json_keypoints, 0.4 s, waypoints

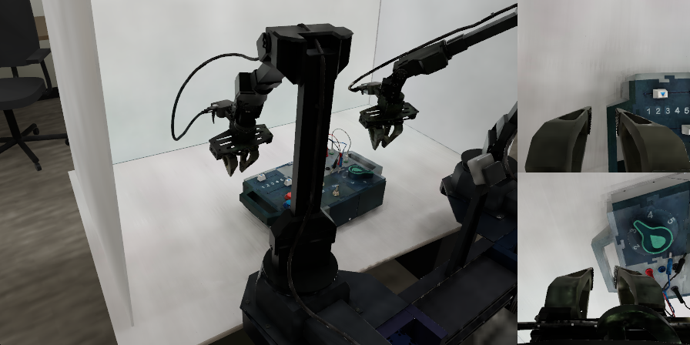R 238 -189 162, 18 -8 -98, 27 96 -2, 24. L 351 190 162, 30 -1 -95, -3 -100 0, 25. Camera -363 627 672, 69 -49 -53, -58 -82 0
{"right": {"points": [216.6, -179.6, 279.9, 232.1, -209.8, 162.7, 244.0, -167.7, 161.6]}, "left": {"points": [315.4, 190.6, 276.2, 350.7, 167.5, 161.7, 352.2, 212.0, 161.8]}}

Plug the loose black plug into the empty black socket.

{"right": {"points": [223.7, -169.4, 284.8, 233.0, -200.7, 167.3, 248.4, -160.2, 165.8]}, "left": {"points": [343.6, 202.6, 279.0, 379.0, 179.8, 164.5, 380.5, 223.7, 164.7]}}
